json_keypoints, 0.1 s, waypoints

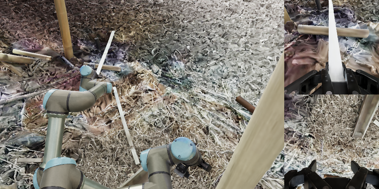R 373 -259 413, 50 -1 -86, 0 100 -1, 88. L 677 825 109, 54 40 -74, 59 -81 0, 33. Camera -211 -458 1352, 54 48 -69, 66 -75 0
{"right": {"points": [312.5, -258.6, 516.4, 373.4, -313.3, 413.4, 372.9, -205.7, 412.2]}, "left": {"points": [612.1, 777.2, 197.4, 693.0, 803.5, 108.8, 661.6, 846.3, 108.7]}}

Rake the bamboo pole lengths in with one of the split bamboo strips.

{"left": {"points": [613.5, 776.3, 195.2, 684.4, 815.5, 106.1, 672.4, 831.9, 106.1]}}
